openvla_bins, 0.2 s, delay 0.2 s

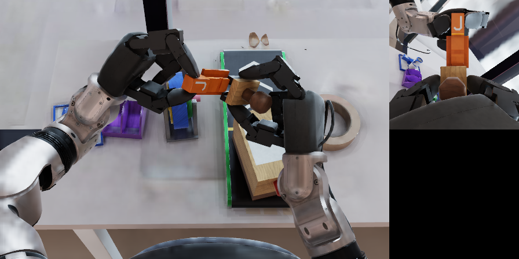R 62 -53 582, -85 -41 33, 29 -89 -35, 33, tips -12 56 127, -13 98 125, -47 34 57. L -2 -56 521, 82 43 -39, 24 -86 -44, 17, tips 23 65 119, 27 89 124, 51 33 44. Camera 694, 0 -51 -86

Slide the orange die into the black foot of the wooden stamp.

127 128 128 128 128 128 0 128 128 128 128 128 128 128 128 128 128 128 128 128 128 128 0 128 128 128 128 128 128 128 128 128
